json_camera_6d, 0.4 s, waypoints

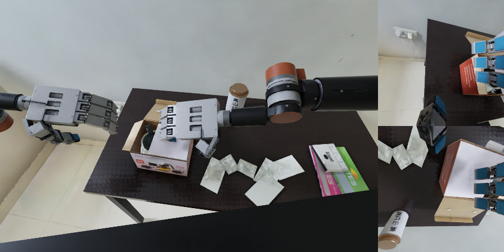R 14 51 596, 25 26 93, 79 51 -35, 84, tips -101 -50 144, -126 -151 145, -98 -166 142, -72 -186 139. L -341 18 607, -7 30 95, 88 -44 20, 83, tips -101 53 142, -125 156 144, -94 167 143, -62 176 139. Base. Head -8 52. Camera 682, 0 -61 -79
{"right": {"position": [0.014, 0.051, 0.596], "rotation": [0.564, -0.822, 0.083, 0.788, 0.505, -0.351], "gripper": 0.084, "thumb": [-0.101, -0.050, 0.144], "index": [-0.126, -0.151, 0.145], "middle": [-0.098, -0.166, 0.142], "ring": [-0.072, -0.186, 0.139]}, "left": {"position": [-0.341, 0.018, 0.607], "rotation": [-0.474, -0.850, 0.230, 0.878, -0.435, 0.200], "gripper": 0.083, "thumb": [-0.101, 0.053, 0.142], "index": [-0.125, 0.156, 0.144], "middle": [-0.094, 0.167, 0.143], "ring": [-0.062, 0.176, 0.139]}, "base": [0.000, 0.000, 0.000], "head": [-0.139, 0.905]}

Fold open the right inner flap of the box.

{"right": {"position": [-0.097, 0.064, 0.578], "rotation": [0.587, -0.807, 0.067, 0.732, 0.494, -0.469], "gripper": 0.082, "thumb": [-0.101, -0.051, 0.144], "index": [-0.124, -0.147, 0.145], "middle": [-0.096, -0.163, 0.142], "ring": [-0.070, -0.182, 0.139]}, "left": {"position": [-0.341, 0.018, 0.607], "rotation": [-0.474, -0.850, 0.228, 0.878, -0.435, 0.201], "gripper": 0.084, "thumb": [-0.101, 0.054, 0.142], "index": [-0.126, 0.157, 0.144], "middle": [-0.094, 0.167, 0.143], "ring": [-0.062, 0.176, 0.139]}, "base": [0.000, 0.000, 0.000], "head": [-0.137, 0.904]}
